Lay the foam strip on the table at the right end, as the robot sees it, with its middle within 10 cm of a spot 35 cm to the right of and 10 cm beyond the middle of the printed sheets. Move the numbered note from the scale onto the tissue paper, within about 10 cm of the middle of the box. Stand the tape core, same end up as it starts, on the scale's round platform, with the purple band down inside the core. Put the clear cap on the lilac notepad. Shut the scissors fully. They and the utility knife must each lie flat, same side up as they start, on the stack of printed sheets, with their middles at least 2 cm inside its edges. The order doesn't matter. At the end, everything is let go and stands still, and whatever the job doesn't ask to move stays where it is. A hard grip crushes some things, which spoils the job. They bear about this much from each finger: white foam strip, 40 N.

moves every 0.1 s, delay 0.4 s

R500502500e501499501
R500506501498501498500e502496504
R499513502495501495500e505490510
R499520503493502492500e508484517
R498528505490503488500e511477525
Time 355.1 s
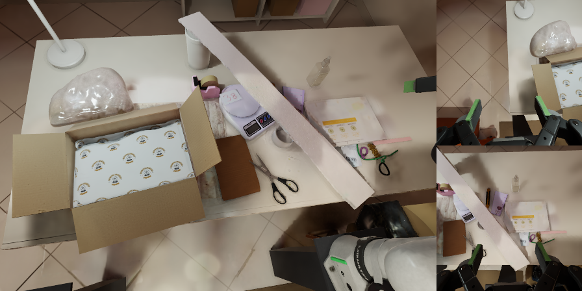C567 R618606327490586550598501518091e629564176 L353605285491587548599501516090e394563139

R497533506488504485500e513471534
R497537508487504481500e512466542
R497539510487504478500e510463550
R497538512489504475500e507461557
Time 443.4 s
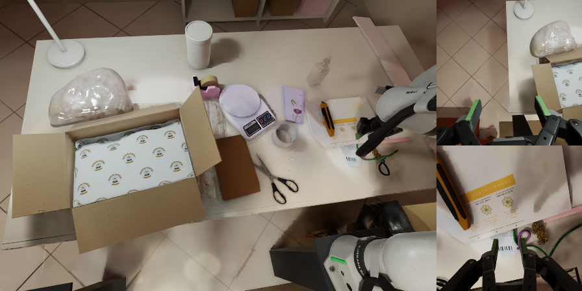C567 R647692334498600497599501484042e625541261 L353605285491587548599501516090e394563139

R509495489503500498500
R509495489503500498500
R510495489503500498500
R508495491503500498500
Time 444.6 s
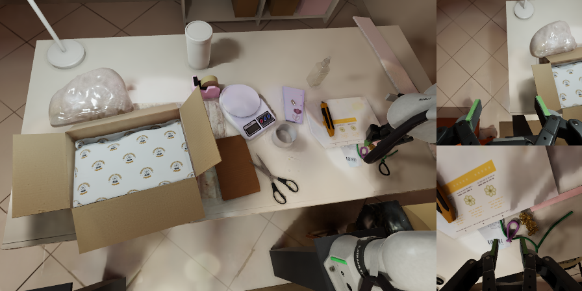C567 R651691329499600498598501481042e626540257 L353605285491587548599501516090e394563139

hold
hold
hold
hold
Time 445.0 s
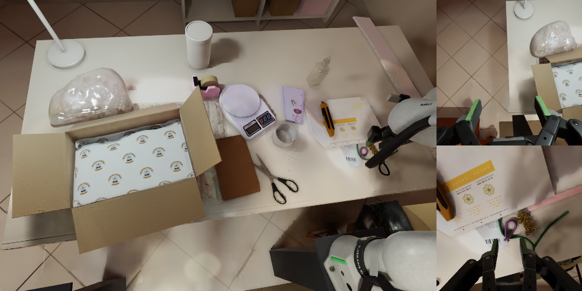C567 R652690328500600500598500482042e626539255 L353605285491587548599501516090e394563139

hold
hold
hold
hold
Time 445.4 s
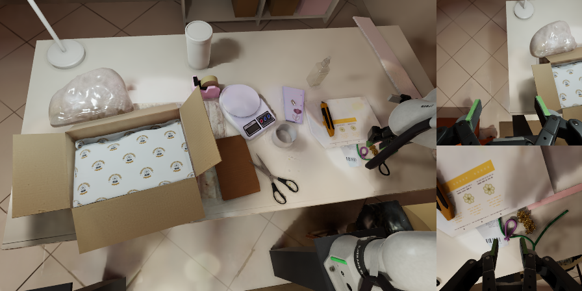C567 R652690328500600501598500481042e626539255 L353605285491587548599501516090e394563139

hold
hold
hold
hold
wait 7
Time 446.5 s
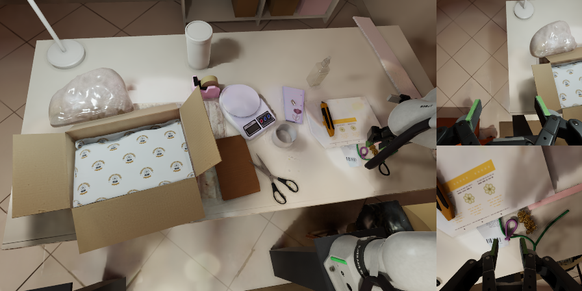C567 R652690328500600500598500481042e626539255 L353605285491587548599501516090e394563139

hold
hold
R502503500497505500472
R505506501495510500472
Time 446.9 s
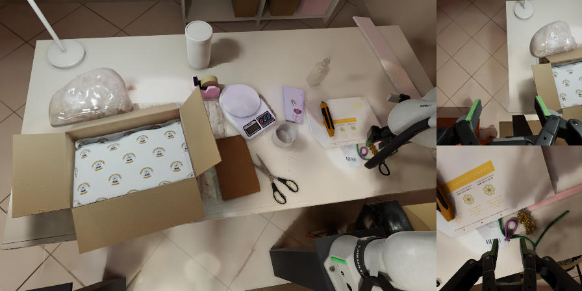C567 R652691328500600500598500481042e626539255 L353605285491587548599501516090e394563139

R508510501491517500475
R510514500488521500485
R510517500488519500495
R508519499490515500500
R505515498492510500500
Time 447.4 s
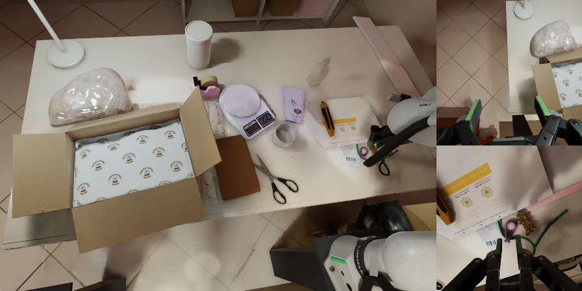C567 R653692329500600498596499473019e626540258 L353605285491587548599501516090e394563139

R502514497494506501500
R499511496496503501500
R498509496497502501500
R497508496
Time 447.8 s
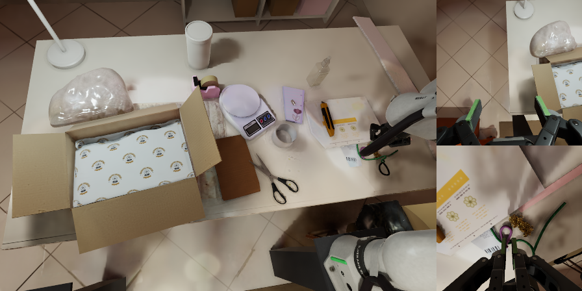C567 R656697329500600490591496458013e627542265 L353605285491587548599501516090e394563139

R497508498
R497509499
R497509500
R497507500
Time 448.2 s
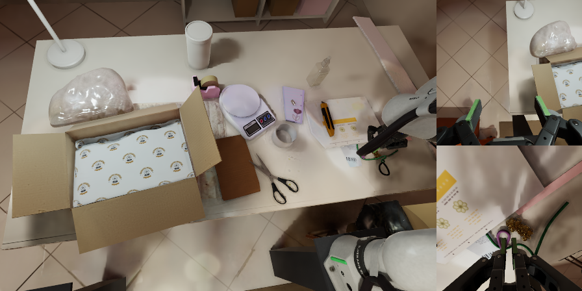C567 R656700328500599487590494456013e628544269 L353605285491587548599501516090e394563139

R496504501
R496502501
R496500501
R496500501
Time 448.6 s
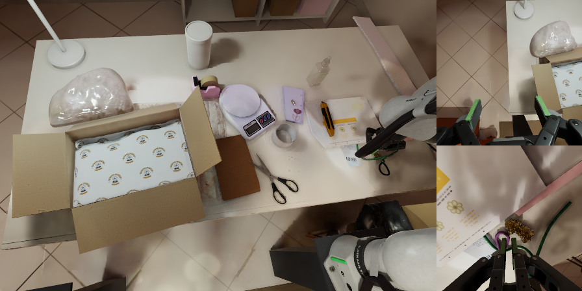C567 R656702328501599487590493456013e628545271 L353605285491587548599501516090e394563139

R496500501
R496500501
R496500501
R497500501
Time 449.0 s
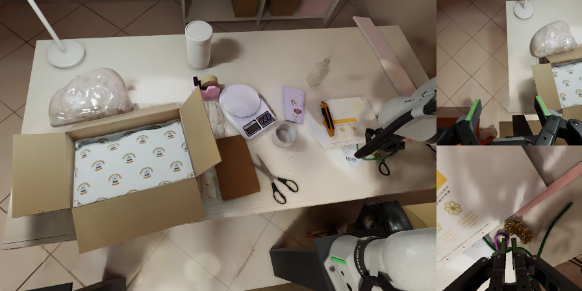C567 R657703328501599486590493456013e628546272 L353605285491587548599501516090e394563139

hold
hold
hold
hold
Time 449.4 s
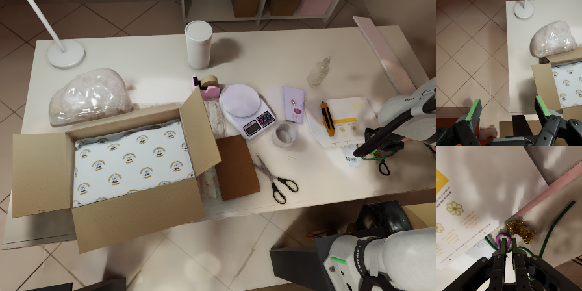C567 R655703328500599487589494455013e628546272 L353605285491587548599501516090e394563139

hold
hold
hold
hold
hold
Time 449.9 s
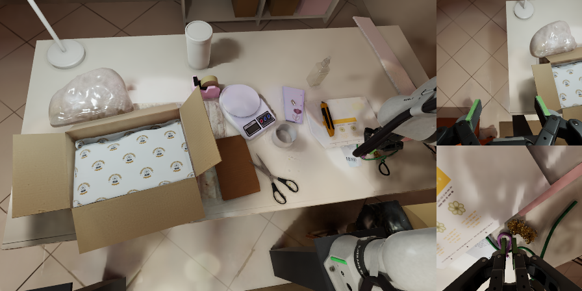C567 R655703328499599487589495455013e628546272 L353605285491587548599501516090e394563139

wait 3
R501501498
R500503497
R500505497
R499507497
R499508497
R499509498
R499507498
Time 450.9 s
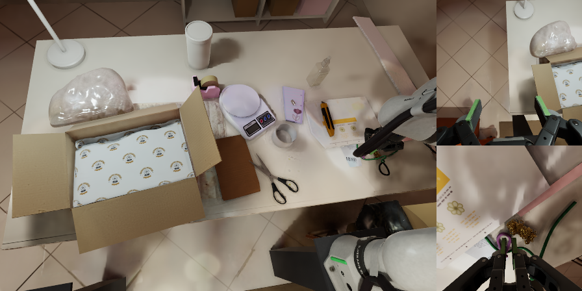C567 R656703328499599487589495455013e628546273 L353605285491587548599501516090e394563139

R499505499
R499503499
R499502500
hold
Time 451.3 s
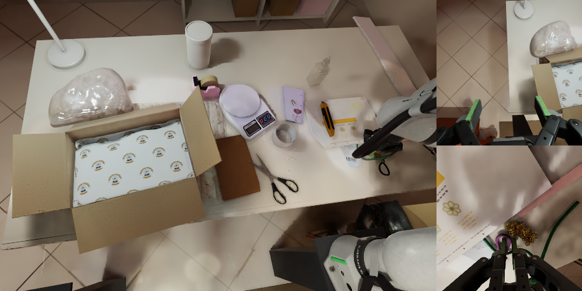C567 R656705327499599486589495455013e629546274 L353605285491587548599501516090e394563139

hold
hold
hold
hold
hold
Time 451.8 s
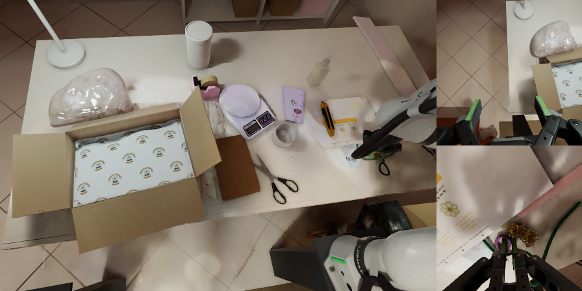C567 R656706327499599487589495455013e629547274 L353605285491587548599501516090e394563139

hold
hold
R500500499500500500487
R500500499500500500487
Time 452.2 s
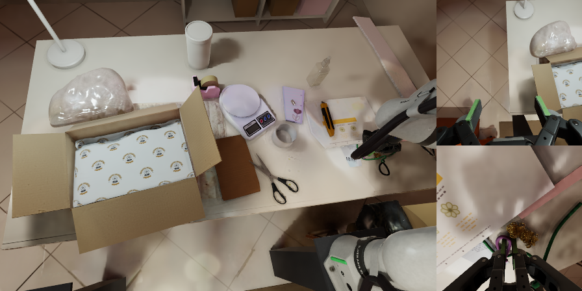C567 R655706327499599487589495455013e629547275 L353605285491587548599501516090e394563139

R500500499500500500490
R500499499500500500493
R500499499500500500493
R500499499500500500493
hold
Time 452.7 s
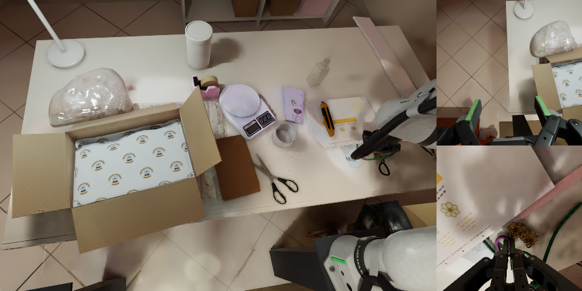C567 R655706327499599487589495455007e629547274 L353605285491587548599501516090e394563139

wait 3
R500491500
R500482501
R500467503
R500454504
R500446504
R501442504
R501456502
R501471500
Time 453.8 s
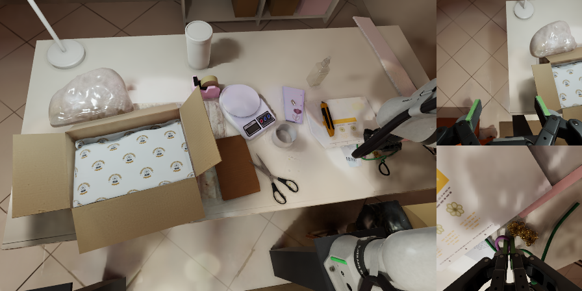C567 R655700329499599488590496456007e628544269 L353605285491587548599501516090e394563139

R501485498497501499493
R501493496496501498493
R501496498497501499493
R500497501
